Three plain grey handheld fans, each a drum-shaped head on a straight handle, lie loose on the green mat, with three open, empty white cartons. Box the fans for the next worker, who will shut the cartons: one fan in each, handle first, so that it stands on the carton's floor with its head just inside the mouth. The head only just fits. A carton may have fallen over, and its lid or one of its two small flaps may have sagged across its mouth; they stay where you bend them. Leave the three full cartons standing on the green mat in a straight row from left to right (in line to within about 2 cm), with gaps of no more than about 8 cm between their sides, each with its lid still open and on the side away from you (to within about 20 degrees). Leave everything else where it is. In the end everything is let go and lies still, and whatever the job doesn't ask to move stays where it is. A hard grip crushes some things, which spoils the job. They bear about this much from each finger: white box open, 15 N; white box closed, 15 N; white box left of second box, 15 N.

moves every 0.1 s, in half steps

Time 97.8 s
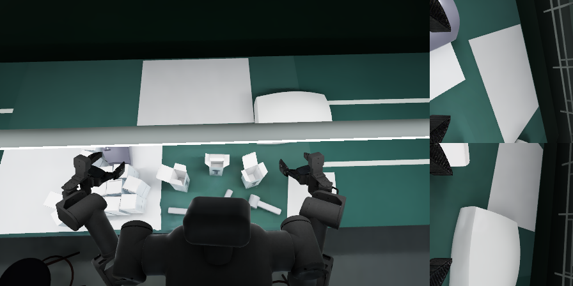C569 R579764336479561577597502525105e574749216 L387760337532557575592501460105e413752227

R495518503498488500478
R489536505498474500478
R483562504496454499482
R477578505494440499492
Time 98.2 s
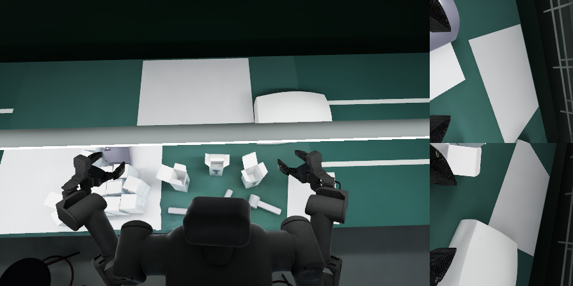C569 R575772338459561568587502550084e582746217 L387760337532557575592501460105e413752227

R475590505492432499500
R467590505494426497500e598464568
R467588507497424495500e584468592
R465588503497424495500
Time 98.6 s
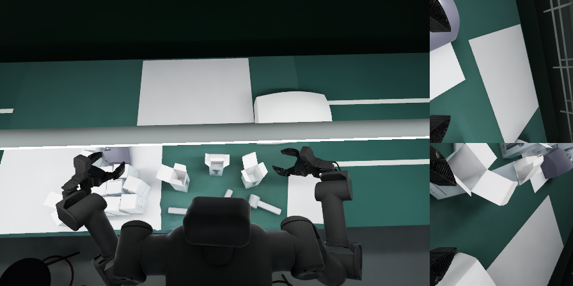C569 R568789339431563536547502588084e599740231 L387760337532557575592501460105e413752227

R465584501499424494500
R466580499501424492500
R468570498501430492500
R470562496501434490500
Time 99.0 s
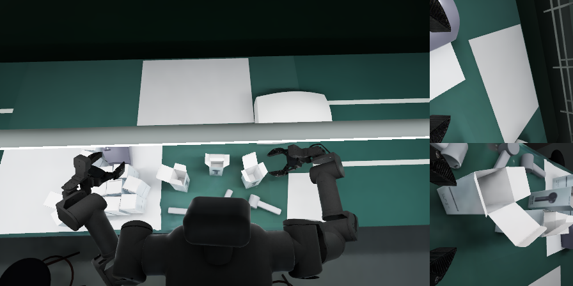C569 R561805336426567496495500600084e600739257 L387760337532557575592501460105e413752227

R471550492501444492500
R471540488501454494500
R474534486501472494500e480490554
R473526488501484496500e492490527
